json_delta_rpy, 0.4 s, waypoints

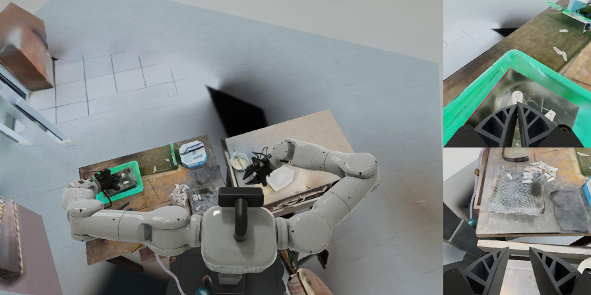R 319 -69 150, -21 61 -77, 95 32 0, 24. L 356 573 64, 61 -34 -72, -49 -87 0, 8. Camera -191 49 1347, 50 1 -87, 2 -100 0

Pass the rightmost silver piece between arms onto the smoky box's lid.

{"right": {"position": {"x": -0.1, "y": -0.1, "z": -0.1}}, "left": {"position": {"x": -1.3, "y": 0.0, "z": -6.5}, "rotation": {"roll": 0.0, "pitch": 0.2, "yaw": 0.0}, "grip": 0.06}}
